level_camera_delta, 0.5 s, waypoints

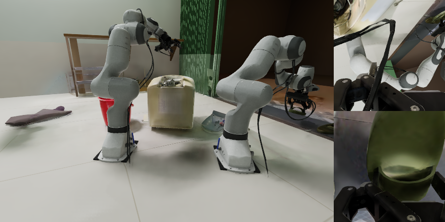R 996 381 1150, 24 95 22, -52 -7 85, 76. L 81 -46 1294, 65 59 -48, 73 -31 61, 88. Camera 485, 0 32 95, 100 0 0

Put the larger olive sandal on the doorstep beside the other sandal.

R601552498504523474460 L500500500500500500499
